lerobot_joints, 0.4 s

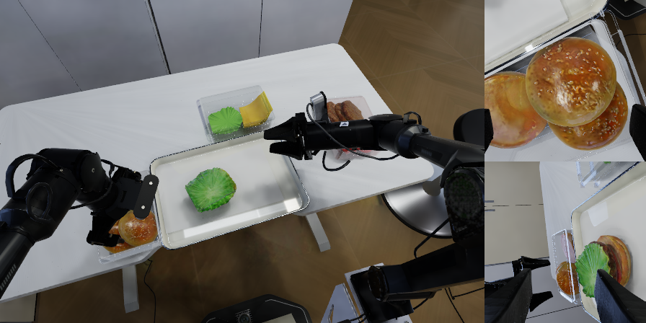R joints -11 93 -46 85 71 -40, 330 -138 151, 35 88 -32, -12 -30 -95, 47. L joints -17 83 -62 -1 68 95, 257 202 99, 6 1 -100, -93 37 -5, 100. Camera 11 12 639, 50 -12 -86, -24 -97 0
{"right_j1.pos": -11.1, "right_j2.pos": 93.1, "right_j3.pos": -45.8, "right_j4.pos": 85.0, "right_j5.pos": 70.7, "right_j6.pos": -40.5, "right_grip.pos": 47, "left_j1.pos": -17.5, "left_j2.pos": 83.4, "left_j3.pos": -61.6, "left_j4.pos": -1.4, "left_j5.pos": 68.3, "left_j6.pos": 94.5, "left_grip.pos": 100}

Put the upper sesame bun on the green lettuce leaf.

{"right_j1.pos": -11.1, "right_j2.pos": 93.1, "right_j3.pos": -45.8, "right_j4.pos": 85.0, "right_j5.pos": 70.7, "right_j6.pos": -40.5, "right_grip.pos": 47, "left_j1.pos": -18.0, "left_j2.pos": 90.2, "left_j3.pos": -60.9, "left_j4.pos": -1.4, "left_j5.pos": 67.6, "left_j6.pos": 94.6, "left_grip.pos": 100}
